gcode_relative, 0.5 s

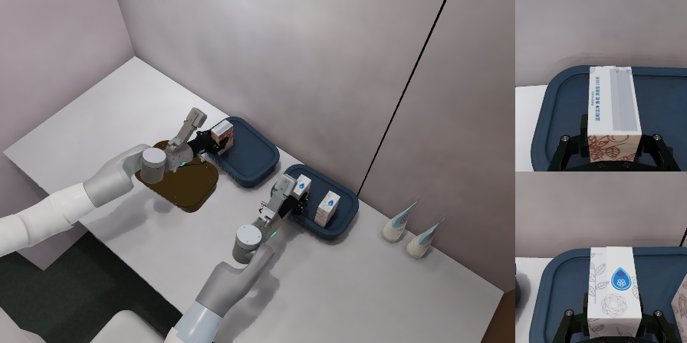R 759 -252 127, 94 -1 -34, -1 -100 0, 31. L 778 48 130, 91 -11 -39, -12 -99 0, 31. Camera 247 -481 1120, 43 31 -85, 59 -81 0

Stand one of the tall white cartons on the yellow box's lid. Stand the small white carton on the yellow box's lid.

T1 G91 G1 X-9.2 Y22.5 Z26.1 A0.2 B0.2 C0.8 S25.0
T2 G91 G1 X-16.1 Y13.9 Z24.0 A0.0 B-0.3 C1.0 S25.7
